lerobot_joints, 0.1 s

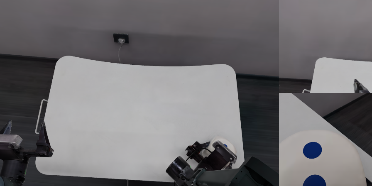R joints 49 105 24 -8 61 89, 233 -264 48, 64 -58 -51, -66 -75 2, 87. L joints 0 0 2 -4 -2 -1, 247 307 231, 100 2 -10, 3 -100 2, 88. Camera 80 -4 899, 39 1 -92, 6 -100 1
{"right_j1.pos": 49.1, "right_j2.pos": 104.8, "right_j3.pos": 23.6, "right_j4.pos": -7.8, "right_j5.pos": 61.4, "right_j6.pos": 88.9, "right_grip.pos": 99, "left_j1.pos": -0.2, "left_j2.pos": 0.3, "left_j3.pos": 2.0, "left_j4.pos": -4.0, "left_j5.pos": -1.9, "left_j6.pos": -0.6, "left_grip.pos": 100}

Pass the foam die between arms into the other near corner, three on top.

{"right_j1.pos": 49.1, "right_j2.pos": 104.9, "right_j3.pos": 23.6, "right_j4.pos": -7.7, "right_j5.pos": 62.3, "right_j6.pos": 89.0, "right_grip.pos": 100, "left_j1.pos": -0.2, "left_j2.pos": 0.3, "left_j3.pos": 2.0, "left_j4.pos": -4.0, "left_j5.pos": -1.9, "left_j6.pos": -0.6, "left_grip.pos": 100}
